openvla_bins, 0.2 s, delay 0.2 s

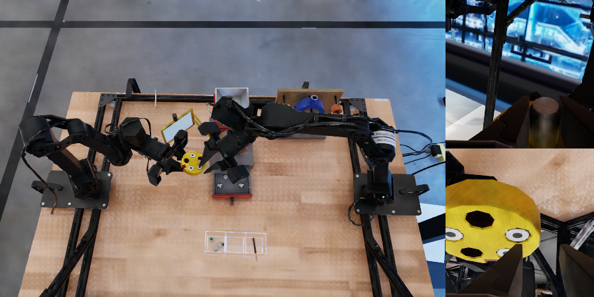R -47 50 849, -66 58 47, 52 81 -27, 19. L -91 53 903, 89 41 -19, 45 -72 52, 16. Camera 1022, 0 -43 -91

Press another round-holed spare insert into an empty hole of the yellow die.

142 129 130 173 131 101 61 127 130 128 129 128 128 0
